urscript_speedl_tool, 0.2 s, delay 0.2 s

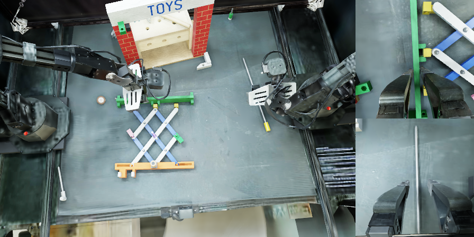R 269 774 377, -14 72 68, 98 0 21, 29. L -119 783 337, 34 94 2, 4 0 -100, 9. Camera 818, -1 95 32, 100 1 0

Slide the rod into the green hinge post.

speedl(in_tool([0.000, 0.000, 0.000, 0.00, 0.00, 0.00]), a=5) # right
rq_move(133) # right
speedl(in_tool([0.002, 0.002, 0.000, 0.00, 0.00, 0.00]), a=5) # left
rq_move(255) # left
